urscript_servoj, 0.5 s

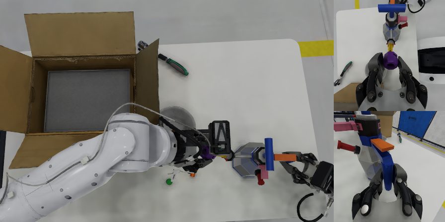R joints -68 -41 64 -60 -86 -40 -60, 365 -321 97, 58 81 -10, 81 -58 6, 17. L joints 2 -62 -14 -95 26 -30 -48, 378 -87 240, -4 -71 -71, -100 5 0, 35. Camera 302 16 970, 24 -2 -97, -6 -100 0
servoj([-1.1875, -0.7110, 1.1207, -1.0406, -1.5046, -0.6919, -1.0396]) # right
rq_move(214) # right
servoj([0.0385, -1.0904, -0.2372, -1.6595, 0.4455, -0.5238, -0.8327]) # left
rq_move(174) # left

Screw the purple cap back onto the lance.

rq_move(255) # right
servoj([0.0720, -1.1465, -0.2467, -1.5763, 0.5015, -0.5883, -0.7905]) # left
rq_move(255) # left
